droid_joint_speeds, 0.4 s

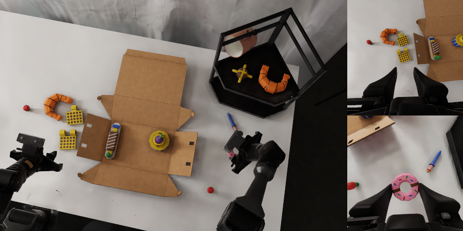R joints -16 112 -77 26 61 -100, 381 -344 58, 13 32 -94, 93 -37 0, 66. L joints -1 52 -35 -5 46 6, 223 281 162, 50 -3 -86, -7 -100 0, 43. Camera 122 -165 1272, 27 6 -96, 21 -98 0

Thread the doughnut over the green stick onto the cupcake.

[0.37, -0.04, -0.16, -0.05, 0.07, 0.36, 0.75, 0.00, 0.00, 0.00, 0.00, 0.00, 0.00, 0.57]
